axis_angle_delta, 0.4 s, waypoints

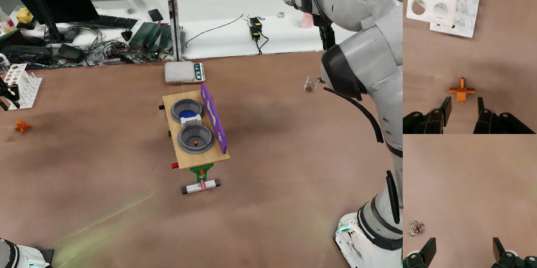R 569 -547 292, -30 -34 -89, -94 27 21, 80. L 597 686 119, 2 -2 -100, 23 -97 2, 40. Camera -202 3 857, 62 -6 -79, -10 -99 0

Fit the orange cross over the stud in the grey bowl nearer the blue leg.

right position: 4.0 -1.4 -3.0; rotation: -0.75 -0.18 0.64 16.3; gripper: 8.0
left position: -1.1 1.3 -1.1; rotation: 0.46 0.60 -0.65 2.1; gripper: 4.0
